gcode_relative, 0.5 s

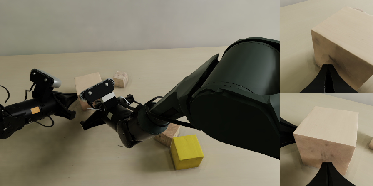R 378 112 39, 70 54 -47, 61 -80 0, 0. L 410 197 39, 75 -46 -47, -53 -85 -2, 0. Camera 12 -21 482, 68 1 -73, -1 -100 -2

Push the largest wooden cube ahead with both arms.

T1 G91 G1 X15.1 Y0.2 Z-0.3
T2 G91 G1 X15.2 Y0.6 Z-0.4 A0.3 B-0.3 C0.2 S0.0
